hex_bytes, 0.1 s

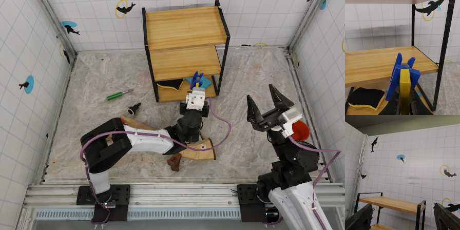R 221 546 369, -42 -54 73, 90 -14 42, 66. L 61 719 505, 15 0 99, 99 1 -15, 9. Camera 951, -3 87 49, 100 4 0

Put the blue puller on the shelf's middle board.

7F48008008077F68044E1800800800800800800FFF
